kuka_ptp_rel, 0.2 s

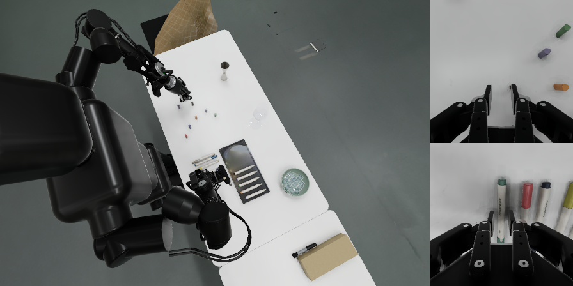R joints 89 -16 -43 100 -15 -5 -35, 281 -175 16, 12 -2 -99, 1 100 -2, 24. L joints -61 56 9 -104 -114 15 -32, 357 293 75, 43 -8 -90, -18 -98 0, 30. Camera 266 -243 1012, 11 25 -96, 91 -41 0

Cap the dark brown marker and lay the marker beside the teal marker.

R: PTP_REL {A1 -0.18, A2 -0.11, A3 0.03, A4 -0.08, A5 -0.22, A6 0.00, A7 0.02}
R: GRIP(24.4)
L: PTP_REL {A1 -0.46, A2 -0.03, A3 0.60, A4 0.00, A5 -0.13, A6 -0.16, A7 -0.01}
L: GRIP(30.6)
